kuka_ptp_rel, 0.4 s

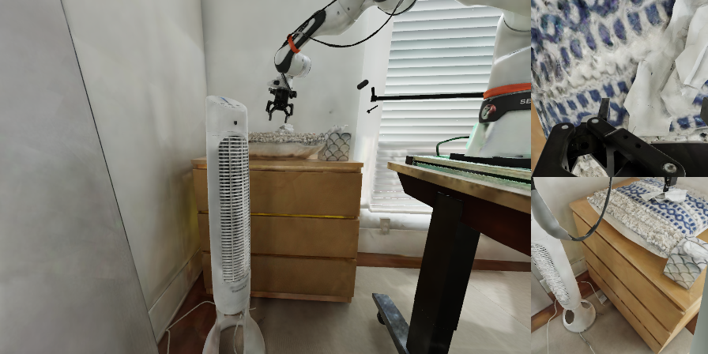R joints -31 44 -10 -74 11 129 -124, 630 -487 194, 17 -11 -98, -97 16 -19, 88. Camera 492 550 93, 19 -96 -20, -98 -20 0

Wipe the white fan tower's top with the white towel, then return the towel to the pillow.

PTP_REL {A1 0.09, A2 -4.17, A3 -0.04, A4 -0.82, A5 -0.95, A6 -2.91, A7 0.74}
GRIP(88.2)
